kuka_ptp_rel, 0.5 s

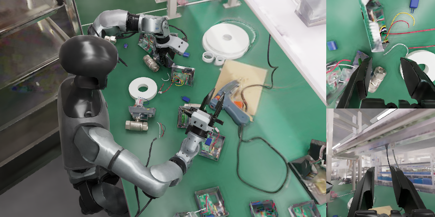R joints -76 -58 87 8 87 -69 6, 375 -81 264, 60 54 59, 69 -73 -4, 23. L joints -122 73 -104 12 -57 64 -53, 321 229 105, 18 -13 -97, -72 -70 -4, 43. Camera 74 -572 972, 15 56 -82, 96 -27 0

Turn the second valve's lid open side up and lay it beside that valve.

L: PTP_REL {A1 1.55, A2 -1.29, A3 2.14, A4 4.56, A5 -3.33, A6 1.74, A7 3.03}
L: GRIP(41.6)
